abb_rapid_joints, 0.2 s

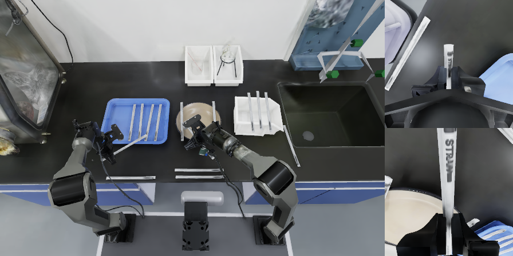R joints 40 108 -79 -3 42 6, 350 -14 104, 35 22 -91, -59 81 -3, 5. L joints 15 95 -60 -3 62 69, 281 363 89, 1 -3 -100, 79 61 -1, 6. Camera -82 -7 970, 49 2 -87, 1 -100 -1
T_ROB_R: MoveAbsJ [40.1,108.4,-79.3,-3.4,42.5,6.1], vmax, fine, tool0;
T_ROB_R: g_MoveTo 5.3;
T_ROB_L: MoveAbsJ [15.1,94.7,-60.4,-2.8,61.6,68.7], vmax, fine, tool0;
T_ROB_L: g_MoveTo 5.8;

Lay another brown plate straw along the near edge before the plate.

T_ROB_R: MoveAbsJ [40.2,104.9,-70.5,5.4,37.5,-10.0], vmax, fine, tool0;
T_ROB_R: g_MoveTo 0.0;
T_ROB_L: MoveAbsJ [16.1,93.1,-55.6,-4.8,58.8,78.8], vmax, fine, tool0;
T_ROB_L: g_MoveTo 0.0;
